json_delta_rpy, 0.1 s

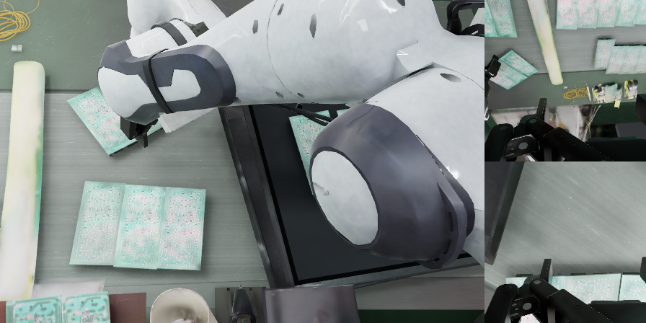R 618 65 34, 2 2 -100, -59 81 0, 88. L 350 360 411, 50 0 -87, 1 100 1, 88. Camera -4 18 852, 56 -7 -82, -4 -100 6

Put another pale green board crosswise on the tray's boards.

{"right": {"position": {"x": 0.3, "y": 0.1, "z": -8.5}}}
